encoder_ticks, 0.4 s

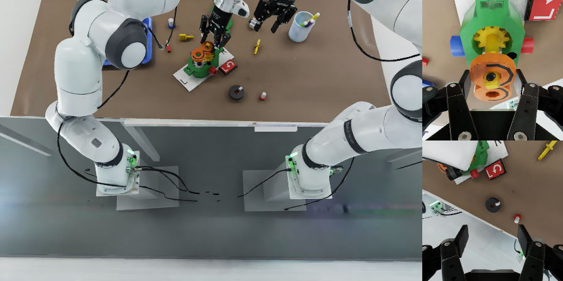R joints 40 -19 -19 -125 18 101 1, 367 -174 264, -26 33 -91, 25 -89 -39, 71. L joints -42 29 -10 -82 6 83 0, 409 24 119, -33 36 -87, -74 -67 0, 58. Camera -281 14 1001, 31 -1 -95, 1 -100 1
2498,1830,1835,620,2255,3196,2063,71,1571,2380,1937,1115,2115,2991,2046,58

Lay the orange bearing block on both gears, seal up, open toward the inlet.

2498,1830,1835,621,2255,3195,2063,72,1570,2399,1939,1119,2117,3001,2042,18
